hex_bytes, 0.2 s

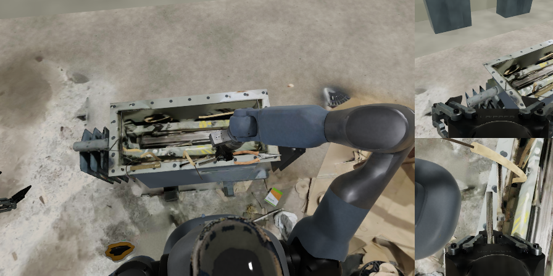R 38 987 278, -24 97 -8, -31 0 95, 12. L -556 750 151, 31 60 74, 92 0 -38, 103. Camera 1658, 0 94 35, 100 0 0

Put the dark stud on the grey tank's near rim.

7F080283B800800800FFF800800800800800800000
